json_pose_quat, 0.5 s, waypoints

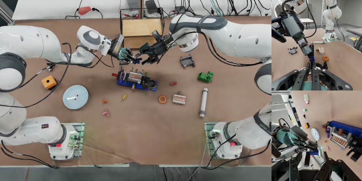R 414 21 264, -28 83 -49, -19 -55 -82, 65. L 418 54 243, -27 -84 -48, -96 29 2, 10. Camera -57 34 1055, 33 2 -94, -1 -100 -2
{"right": {"position": [0.414, 0.021, 0.264], "rotation": [0.477, -0.862, 0.017, 0.173], "gripper": 0.065}, "left": {"position": [0.418, 0.054, 0.243], "rotation": [0.417, 0.516, -0.687, 0.297], "gripper": 0.010}}

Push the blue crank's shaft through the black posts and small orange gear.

{"right": {"position": [0.415, 0.021, 0.264], "rotation": [0.477, -0.863, 0.015, 0.169], "gripper": 0.008}, "left": {"position": [0.418, 0.053, 0.243], "rotation": [0.418, 0.516, -0.686, 0.297], "gripper": 0.000}}
